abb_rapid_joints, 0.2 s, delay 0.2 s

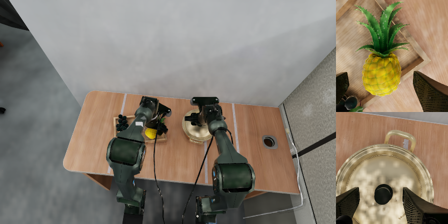R joints 7 91 -62 -2 46 2, 358 -104 112, 35 5 -94, 13 -99 0, 56. L joints -8 99 -64 0 61 19, 307 119 69, -1 0 -100, -44 -90 1, 85. Camera -90 25 931, 50 3 -86, 10 -99 3
T_ROB_R: MoveAbsJ [7.4,91.5,-62.2,-2.0,45.8,1.9], vmax, fine, tool0;
T_ROB_R: g_MoveTo 56.1;
T_ROB_L: MoveAbsJ [-7.8,99.2,-63.7,0.0,60.6,19.5], vmax, fine, tool0;
T_ROB_L: g_MoveTo 84.9;

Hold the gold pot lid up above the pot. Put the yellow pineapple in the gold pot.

T_ROB_R: MoveAbsJ [7.3,92.3,-59.9,-2.3,42.0,2.5], vmax, fine, tool0;
T_ROB_R: g_MoveTo 56.4;
T_ROB_L: MoveAbsJ [-7.7,100.7,-61.3,0.1,56.5,19.9], vmax, fine, tool0;
T_ROB_L: g_MoveTo 84.5;
